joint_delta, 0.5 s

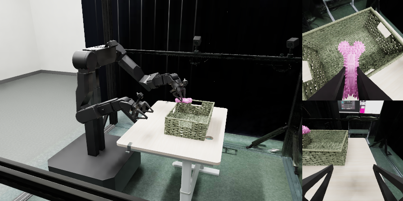R joints 1 5 -1 -114 -5 -1 42, 448 -231 147, 95 0 -32, 0 -100 1, 99. L joints 46 -10 -37 77 34 4 -71, 596 39 167, 53 -33 -78, -52 -85 1, 24. Camera 887 -1406 693, -32 88 -34, 94 34 0

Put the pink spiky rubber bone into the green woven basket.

L588599474106489451630476
